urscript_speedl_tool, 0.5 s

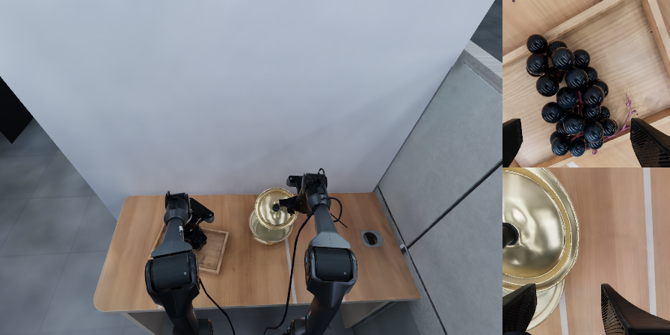R 197 806 498, 0 98 18, 100 1 -5, 55. L -189 862 416, 0 100 -1, 80 -1 -59, 91. Camera 952, 2 75 66, 100 -3 0

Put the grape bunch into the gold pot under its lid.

speedl(in_tool([0.024, -0.088, 0.017, -0.12, 0.35, -0.22]), a=5) # right
rq_move(116) # right
speedl(in_tool([0.000, 0.000, -0.001, 0.00, 0.00, 0.00]), a=5) # left
rq_move(0) # left
